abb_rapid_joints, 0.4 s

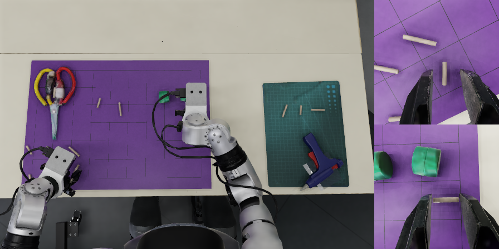R joints -50 -6 19 12 89 58 -82, 339 -35 37, 49 -1 -87, -1 -100 0, 26. L joints 20 67 21 -27 -39 60 -33, 185 277 28, 38 -19 -90, -46 -89 0, 26. Camera 149 1 864, 18 -2 -98, -1 -100 2
T_ROB_R: MoveAbsJ [-50.3,-6.2,18.7,11.8,89.2,57.5,-81.7], vmax, fine, tool0;
T_ROB_R: g_MoveTo 25.5;
T_ROB_L: MoveAbsJ [19.9,67.4,20.5,-27.4,-38.7,60.1,-33.4], vmax, fine, tool0;
T_ROB_L: g_MoveTo 26.0;

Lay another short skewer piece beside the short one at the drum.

T_ROB_R: MoveAbsJ [-49.3,-3.8,22.2,12.3,83.6,53.8,-78.5], vmax, fine, tool0;
T_ROB_R: g_MoveTo 13.3;
T_ROB_L: g_MoveTo 26.1;
